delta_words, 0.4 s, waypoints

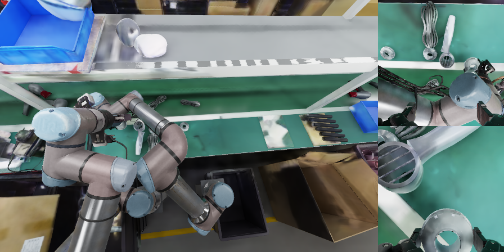R -437 891 389, 0 100 0, -64 0 -77, 75. L -291 552 273, -3 87 50, -99 3 -10, 87. Camera 988, 5 92 40, 100 -6 0

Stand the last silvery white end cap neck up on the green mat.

R left 3 down 2 near 4 tipaway 0 close 40 L open 1
